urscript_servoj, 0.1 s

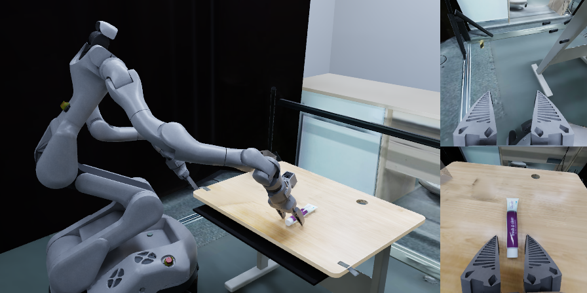R joints -33 -52 -9 -58 11 -27 54, 582 -510 18, 53 26 -81, 45 -89 0, 74. L joints 66 -1 0 -102 1 55 -1, 445 224 -146, 52 -1 -86, 0 -100 1, 119. Base. Camera -291 -1815 883, 37 86 -34, 92 -40 0
servoj([-0.5675, -0.9031, -0.1538, -1.0046, 0.2000, -0.4645, 0.9371]) # right
rq_move(97) # right
servoj([1.1606, -0.0176, -0.0065, -1.7837, 0.0120, 0.9517, -0.0133]) # left
rq_move(3) # left
set_base([0.000, 0.000, 0.0000])

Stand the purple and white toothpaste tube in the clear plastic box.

servoj([-0.5667, -0.9025, -0.1538, -1.0054, 0.2000, -0.4606, 0.9371]) # right
rq_move(118) # right
set_base([0.000, 0.000, 0.0003])
